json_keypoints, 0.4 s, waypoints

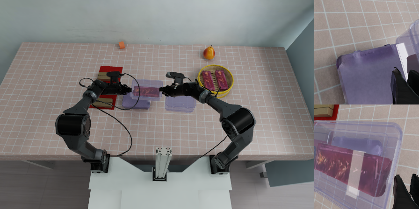R 343 -25 138, 39 48 -79, 15 -88 -46, 14. L 360 175 131, 44 -52 -73, -31 -85 42, 13. Camera -183 18 999, 46 0 -89, 1 -100 1
{"right": {"points": [296.9, -82.7, 232.4, 340.9, -10.4, 145.7, 345.9, -39.9, 130.2]}, "left": {"points": [307.4, 237.5, 218.6, 354.7, 161.0, 137.6, 365.0, 188.9, 123.8]}}

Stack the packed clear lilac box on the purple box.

{"right": {"points": [299.7, -15.9, 205.3, 344.5, 61.7, 123.7, 351.4, 32.6, 107.0]}, "left": {"points": [300.0, 278.2, 183.4, 342.2, 195.3, 105.7, 353.5, 222.8, 89.8]}}
